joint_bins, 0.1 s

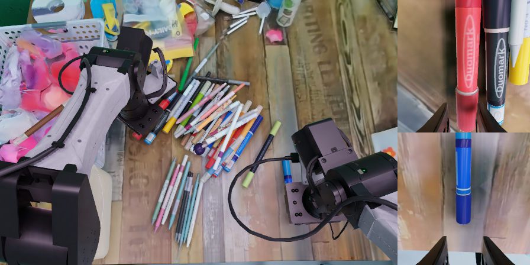R joints 10 75 48 -63 0 16, 191 -194 85, -1 0 -100, -9 -100 0, 29. L joints -18 131 105 -63 0 28, 423 95 33, 1 0 -100, -72 -69 -1, 25. Camera 157 8 723, 31 -5 -95, -15 -99 0

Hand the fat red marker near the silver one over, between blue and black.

128 128 128 128 128 128 76 128 129 129 127 128 128 63
